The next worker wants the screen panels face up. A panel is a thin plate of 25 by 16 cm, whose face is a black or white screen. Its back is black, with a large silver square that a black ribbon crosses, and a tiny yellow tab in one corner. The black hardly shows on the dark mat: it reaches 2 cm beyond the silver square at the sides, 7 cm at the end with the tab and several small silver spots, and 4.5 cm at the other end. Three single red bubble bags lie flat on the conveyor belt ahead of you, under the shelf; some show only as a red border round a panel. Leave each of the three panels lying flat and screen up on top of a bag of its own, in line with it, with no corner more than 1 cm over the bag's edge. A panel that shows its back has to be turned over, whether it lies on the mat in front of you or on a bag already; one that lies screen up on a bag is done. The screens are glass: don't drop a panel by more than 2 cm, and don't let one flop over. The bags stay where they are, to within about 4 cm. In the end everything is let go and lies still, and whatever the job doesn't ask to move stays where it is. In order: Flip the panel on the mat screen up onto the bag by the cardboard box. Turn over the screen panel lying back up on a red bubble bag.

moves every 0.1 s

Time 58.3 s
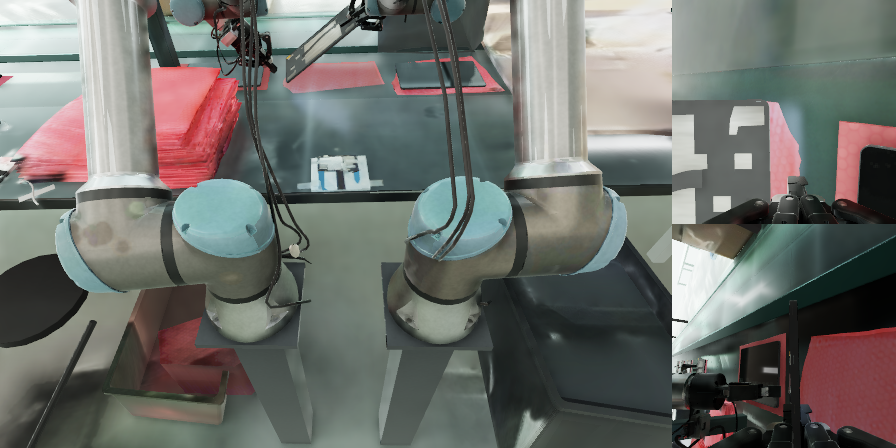C547 R507600535418555518556583504007 L457629533561579504421561495000

R499495500
R499496500
R500497500
R500497500
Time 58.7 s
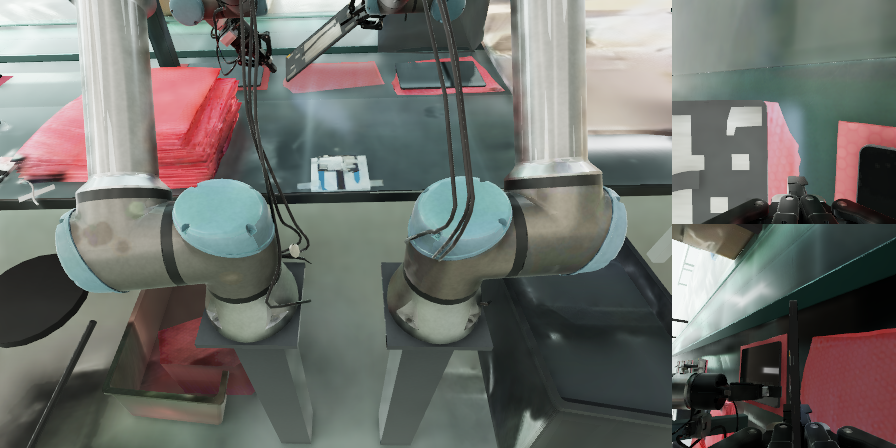C547 R507600535418555518556583504007 L456629533561579504421561495000

hold
hold
hold
hold
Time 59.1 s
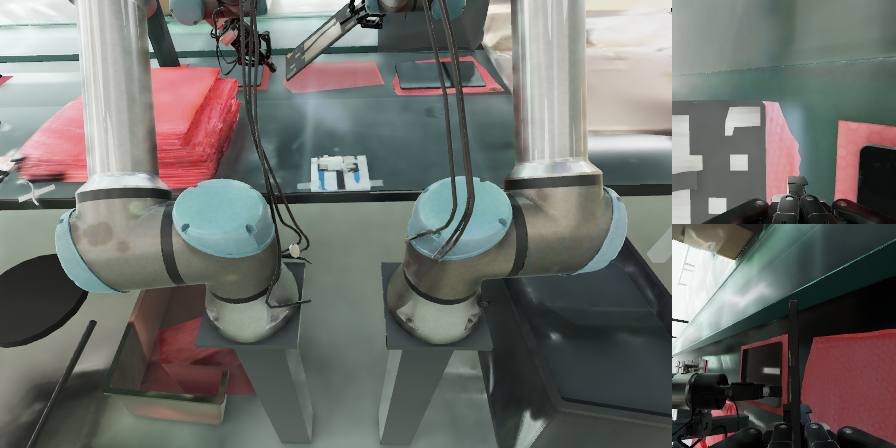C547 R507599535418554518556583504007 L456629533561579504421561496000

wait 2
R501498499502502501494 L503493493504502501500
R501495499504504502494 L505485486509505503500
R501491496510507503494 L507470469517509505500
R501488493514509503494 L508457455524512507500
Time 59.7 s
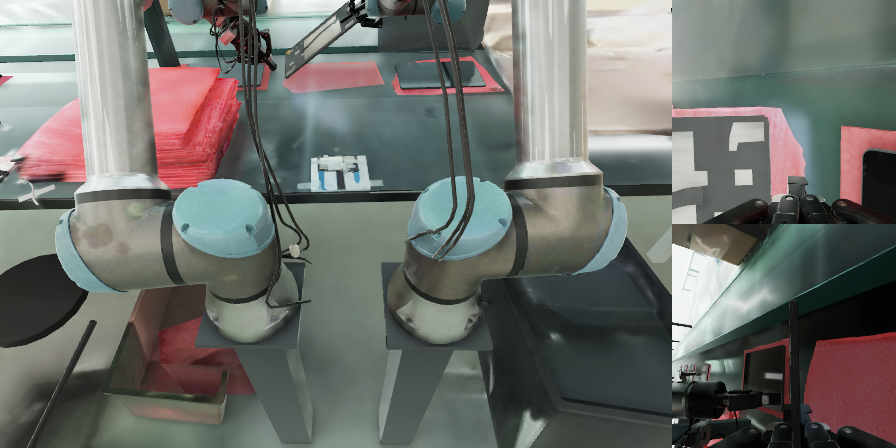C547 R507598534418552522555583506007 L457626530560580507420560502000

R497485489520510501494 L506448442529514508500
R494484486523510499494 L503443432532516508500
R489482483527511496494 L498442425532516508500
R486481482530511493494 L494442421532517507500
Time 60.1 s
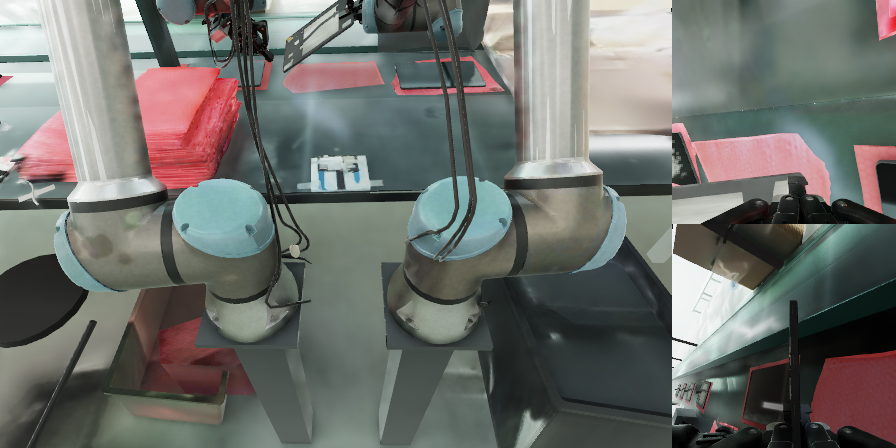C547 R505594532421548538556581516007 L458612516557580520418551527000

R482479481534512489494 L488445419530518506500
R480476480537513485494 L483447417528518505500
R480471479540515479494 L476449418525519503514
R481466478543517474494 L469450420523520501514
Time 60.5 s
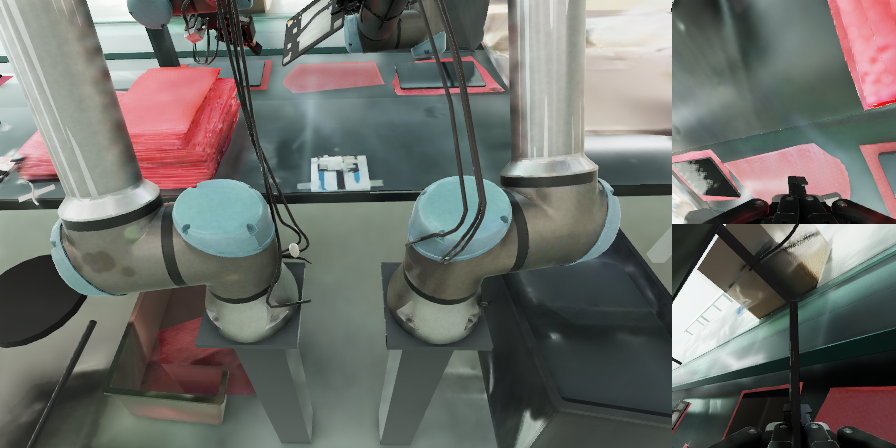C547 R500588527432542560568566532007 L453598496558576531423539550000

R486463476543520465494 L457450429517520497529
R492463475542523458494 L447451437512519493529
R499470476534524450494 L436451451503515487536
R505478477525524444494 L427450464496512482530
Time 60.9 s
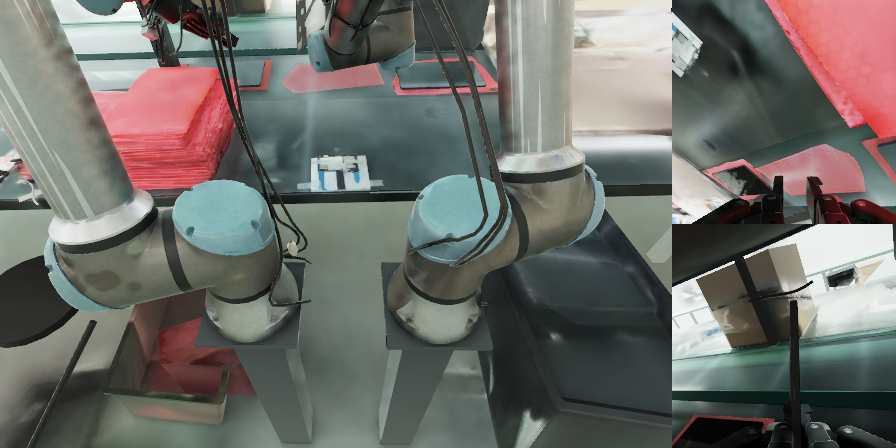C547 R497580523458536583590527534007 L441587481566570528434536566026

R507490481514522440494 L421450475488506478536
R507500484504520438494 L416451481482502474529
R502510490493517436494 L414453482475497471536
R496515496485516435494 L413455482470493470529
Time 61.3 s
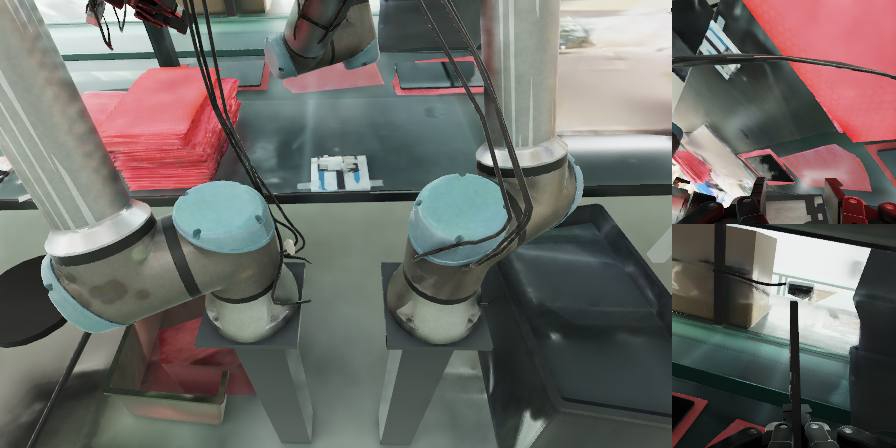C547 R498580519494544589596477518007 L421575476579559517445557561055

R488518504479514438494 L418460478466490471536
R481518511474514441494 L422465474464488472529
R476519517472514449494 L432473471465487477521
R473522521472516455494 L441481470466487482514
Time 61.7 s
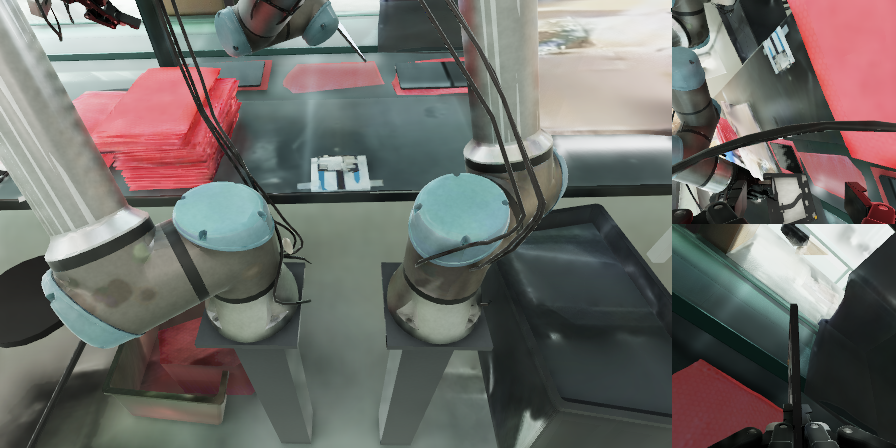C547 R494585522529557577577438517007 L402566471589544510456582536084

R473524523474519463494 L452491471471486491507
R474527524476522469494 L459499472475486498500
R478531522480527474494 L467506474482483507500
R481535521484532477494 L472511476487480514500
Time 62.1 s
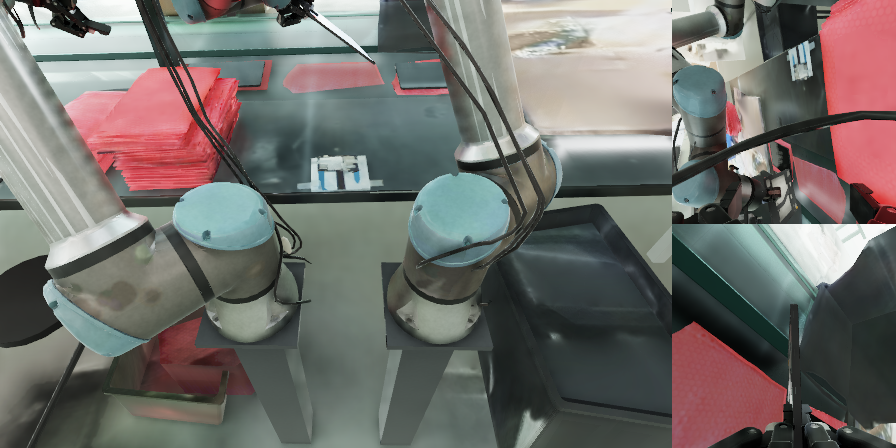C547 R488591527555560558562424520007 L392565464589543511455589512087

R487536516491533481494 L480511479495478518500
R491536512496533483494 L486509481500477521500
R495530508500528486494 L491506485503481518500
R498524504502522489494 L496503488505484515500
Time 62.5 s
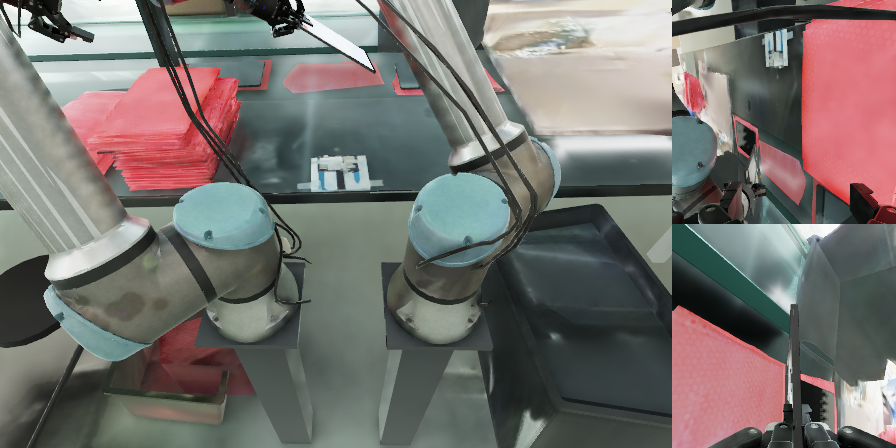C547 R485599531575554538556417509007 L387567460578557525441580502087

R500516502502514492494 L498501492504489510500
R500510501501508495494 L499501495503494506500
R501507501501504497494 L500501497502497503500
R501504500 L500501498
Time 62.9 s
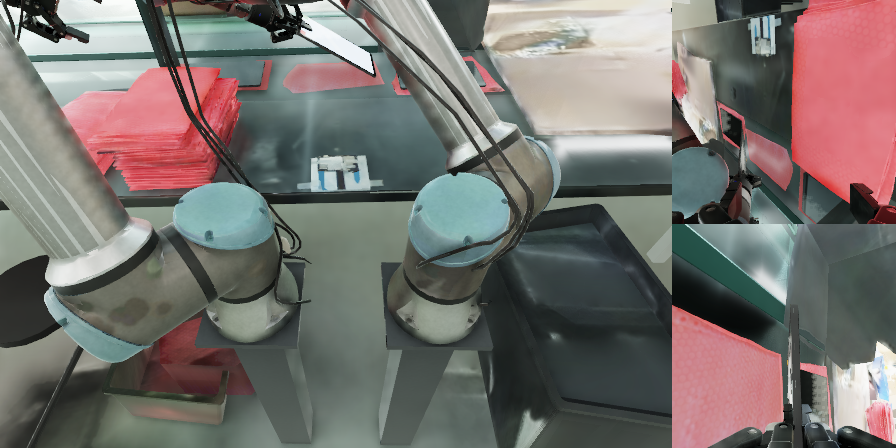C547 R485602531581550531552415503007 L387567458572561532435576500087

R501503500
R500503500
R500502501
hold
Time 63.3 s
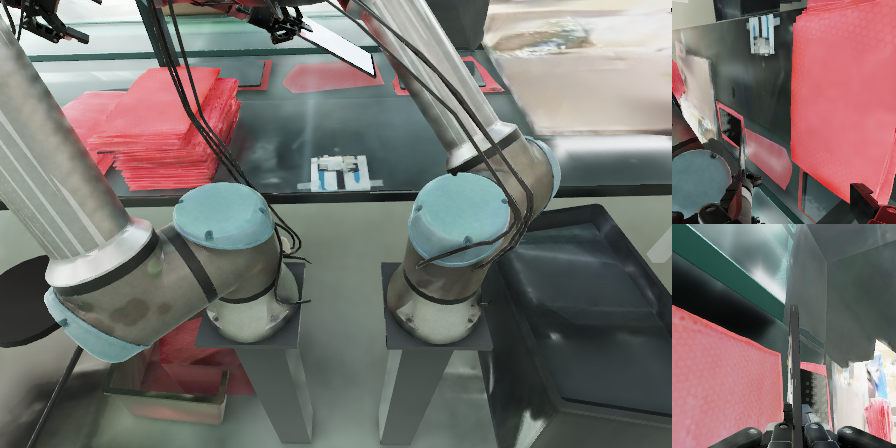C547 R485603531581550531551414502007 L387567458572561533435576500087

hold
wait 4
R497505500
R495511500
R495517500
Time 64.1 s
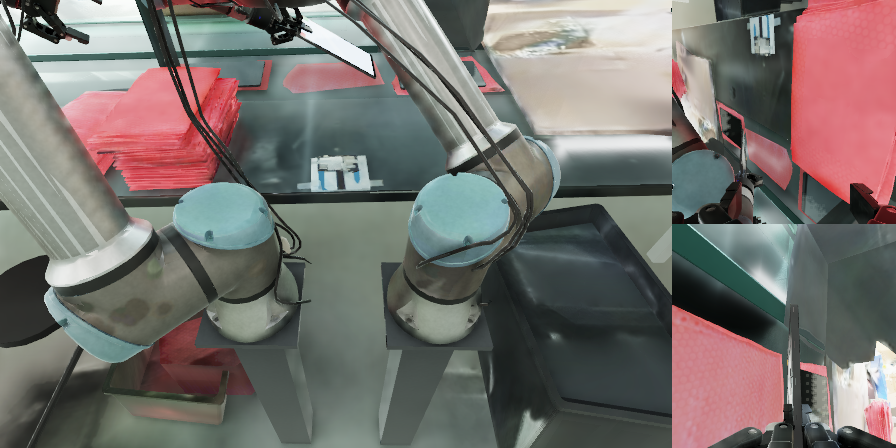C547 R485604532581549531551414503007 L387567458572561533435576500087

R495522500
R497519499500501501514
R498516499500501500510
R496516498499501503540
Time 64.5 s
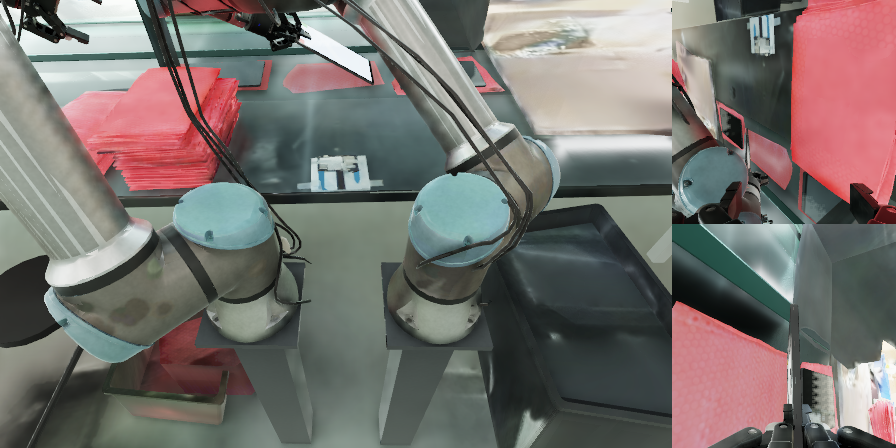C547 R484608532581550531552414502012 L387567458572561533435576500087

R493517498499501506540
R487525498499500512535
R482533498498500518535
R480538498498500522520
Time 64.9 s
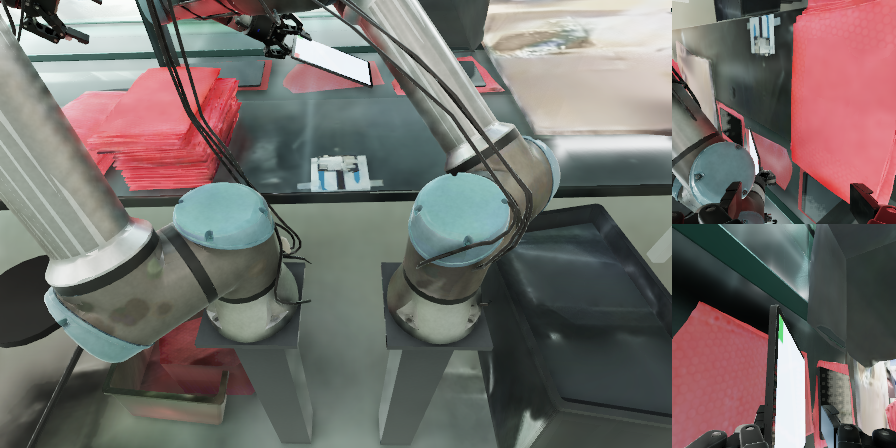C547 R481614531577557530559419503050 L387567458572561533435576500087

R480539499498500524506
R482538499499500522500
R484536499499500520500
R487531499499500514500
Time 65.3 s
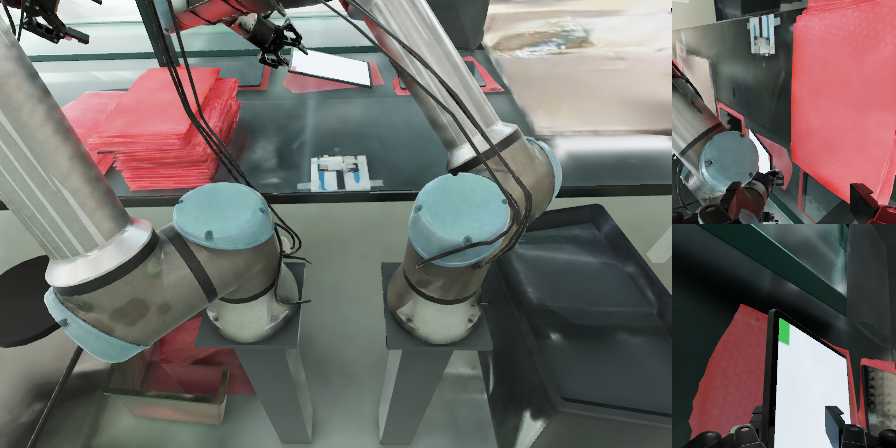C547 R476623531565570530572431504053 L387567458572561533435576500087

R490526499500500509500
R493518499500500505500
R496512499
R498508498
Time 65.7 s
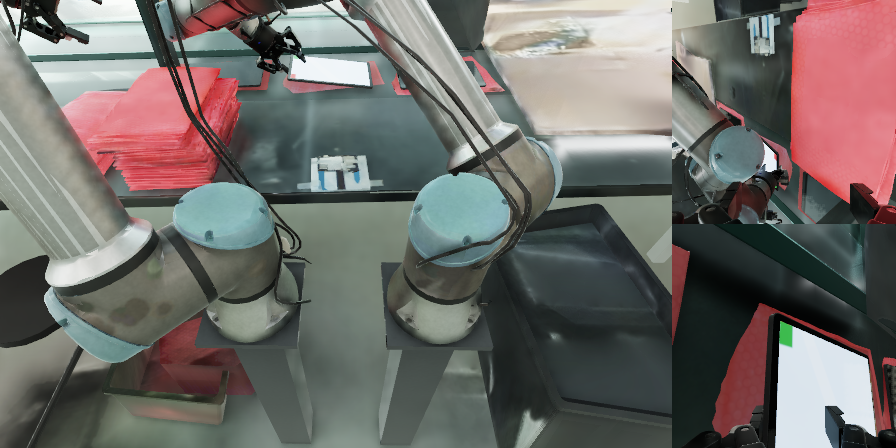C547 R474627531561574530576436503053 L387567458572561533435576500087

R499505498
R500503498
R500503499
hold
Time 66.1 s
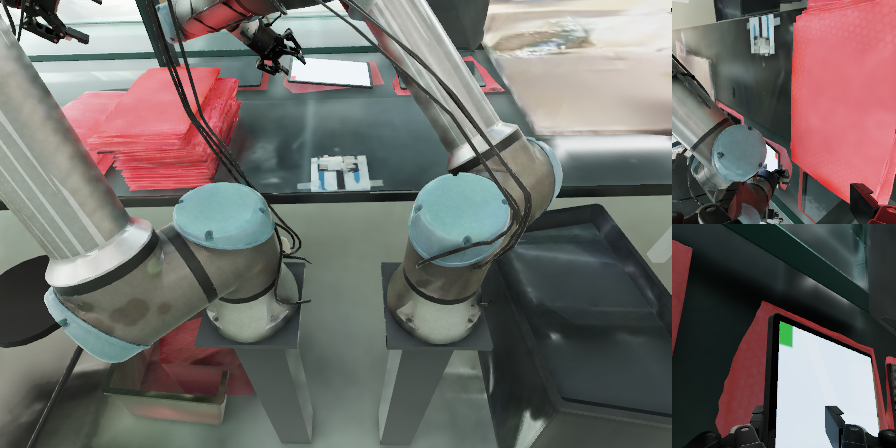C547 R474628531561574530577436504053 L387567458572561533435576500087

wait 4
R500501500
R499501500
R499502500
R499502500
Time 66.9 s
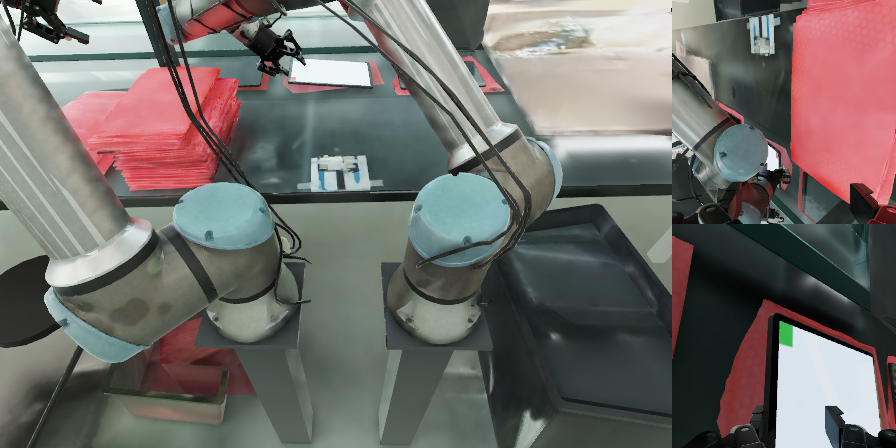C547 R474629531561574529577436504053 L387567458572561533435576500087

R499503500
R499503500
R499502500
R499503500
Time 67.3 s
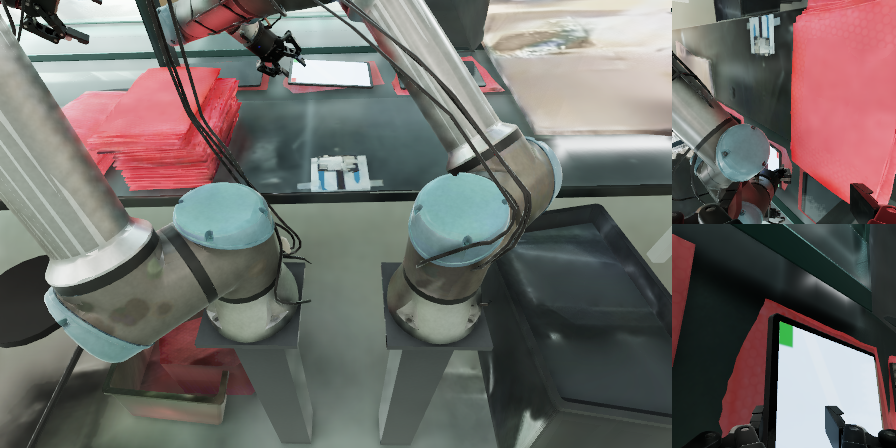C547 R474630531561574530577436504053 L387567458572561533435576500087

R499503500
R499504500
R499503500
R499503500
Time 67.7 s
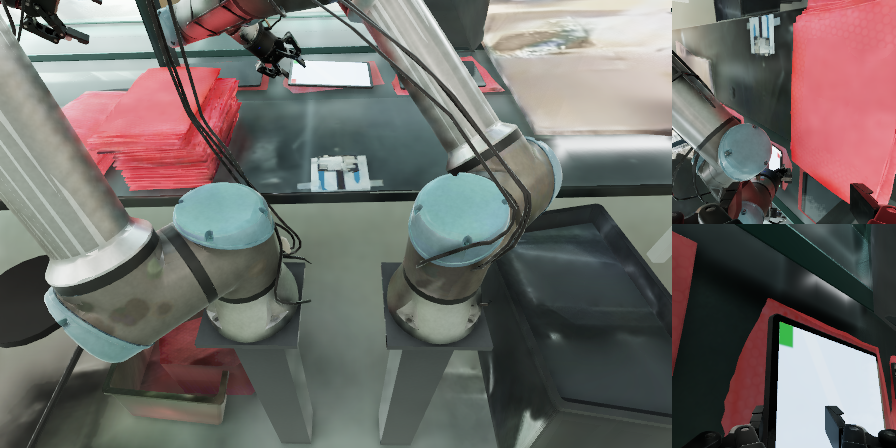C547 R474631531561574530577436504053 L387567458572561533435576500087

R499503500
R499503500
R499503500
R499503500
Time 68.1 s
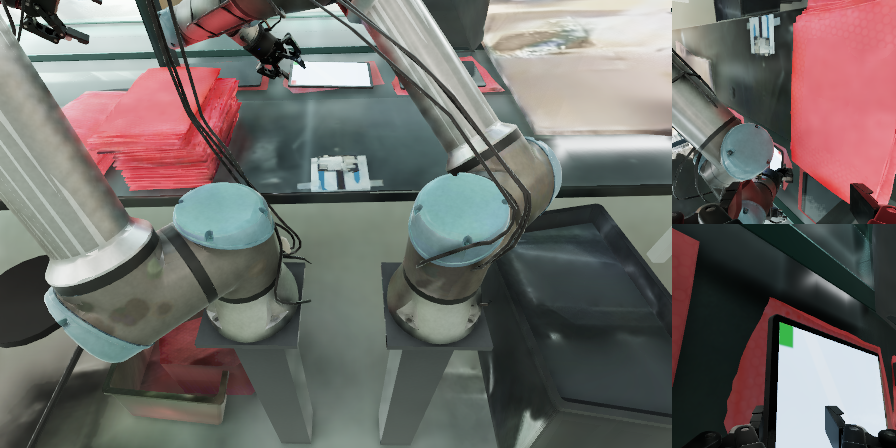C547 R474631531561574530577436504053 L387567458572561533435576500087

R499503500
R499503500
R500500500
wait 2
R501498499
R501497499
R501496498
R501495498
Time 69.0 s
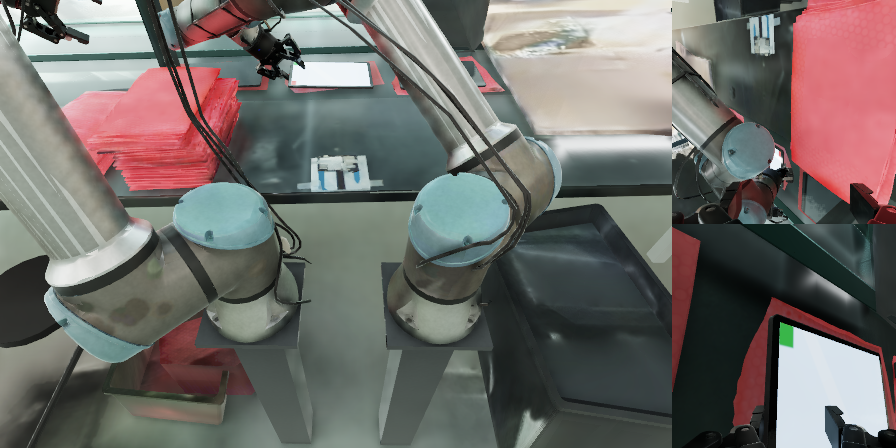C547 R474632531561574530577436503053 L387567458572561533435576500087

R501495499
R501495499
R499494500
R496493500
